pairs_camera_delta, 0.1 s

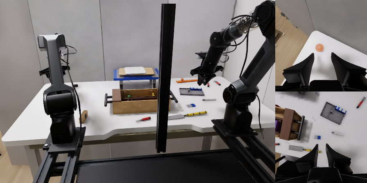R 298 -42 949, -12 74 66, 93 -15 34, 22. L -485 -74 1203, -27 63 73, 82 -25 52, 52. Camera 475, 0 -92 -40

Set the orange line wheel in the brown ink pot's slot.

R: position x=+0 y=+0 z=+0 rotation rx=+0.0 ry=+0.0 rz=-0.1 | L: position x=-12 y=+6 z=+1 rotation rx=+0.1 ry=-0.6 rz=+0.7 grip=+1
